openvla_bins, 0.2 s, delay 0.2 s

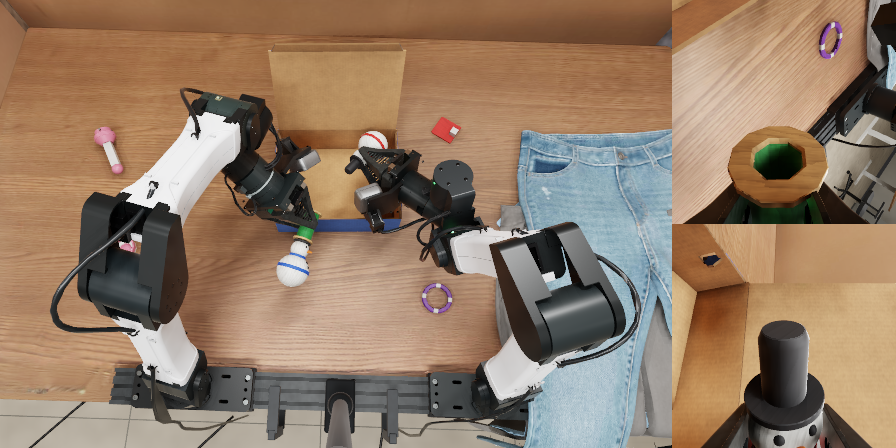R 51 -114 851, -74 -55 39, 0 -58 -81, 29. L -47 0 806, 61 58 53, 66 -1 -75, 23. Camera 910, 0 -33 -94

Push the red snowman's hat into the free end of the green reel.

121 133 127 134 127 117 52 128 128 128 128 128 128 35
